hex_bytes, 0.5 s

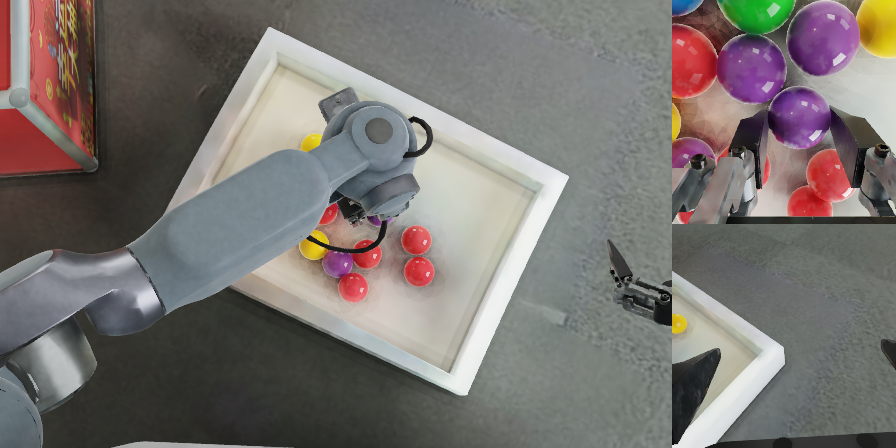R 340 947 174, -18 58 80, 97 -1 23, 101. L 56 1140 233, 8 100 -1, 90 -7 44, 38. Camera 1188, 0 98 19, 100 0 0

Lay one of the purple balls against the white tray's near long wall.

8008008008008008000007C67605738197D2A38ADC
